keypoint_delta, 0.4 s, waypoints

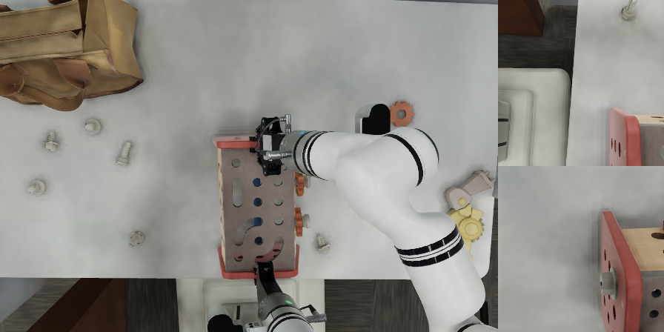R 12 688 -53, -37 93 -1, 4 0 -100, 13. L 17 689 -284, -16 99 -4, -4 3 100, 13. Camera 858, 0 99 -13, 100 0 0

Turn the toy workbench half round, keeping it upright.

R499503500499499513500500488 L500503500499500514500499488
